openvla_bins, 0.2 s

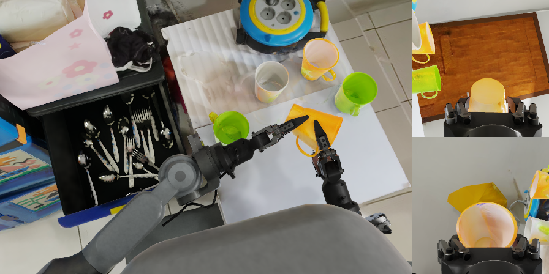R 222 -24 822, -30 -95 9, 12 6 99, 81. L 200 -35 823, 89 -45 -9, -13 -6 -99, 71. Camera 982, 0 -28 -96

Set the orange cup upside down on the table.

128 128 128 128 128 128 204 128 128 129 128 128 128 158
